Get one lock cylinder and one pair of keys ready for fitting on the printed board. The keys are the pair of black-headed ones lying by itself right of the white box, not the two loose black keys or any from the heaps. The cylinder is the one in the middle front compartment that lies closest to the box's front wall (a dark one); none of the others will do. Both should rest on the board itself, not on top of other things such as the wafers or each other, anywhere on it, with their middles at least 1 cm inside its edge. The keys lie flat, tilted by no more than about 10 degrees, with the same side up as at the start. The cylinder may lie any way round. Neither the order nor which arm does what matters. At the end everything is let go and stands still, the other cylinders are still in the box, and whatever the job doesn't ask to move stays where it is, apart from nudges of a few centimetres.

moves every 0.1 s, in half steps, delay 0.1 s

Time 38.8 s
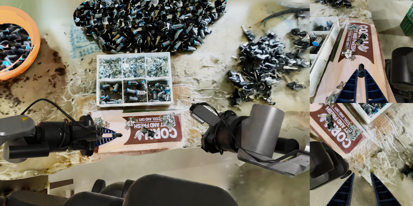C578 R542714274479597515559500581034e611628234 L469731273581558510512500401018e379638242

hold
hold
hold
hold
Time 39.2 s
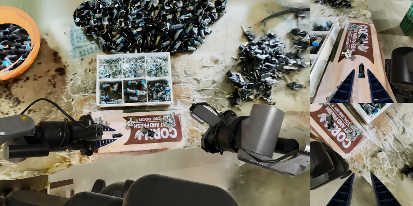C578 R542714274479597515559500581034e611628234 L469731273581558509511500401026e379637242

L494488498
L490478499
L494484498
L496482498
L494474496
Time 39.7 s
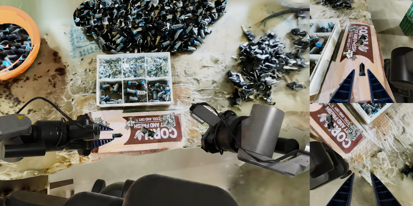C578 R542714274479597515559500581034e611628234 L468728273581558509511500401026e379634242

L494472496
L494474496
L494472498
L496470498
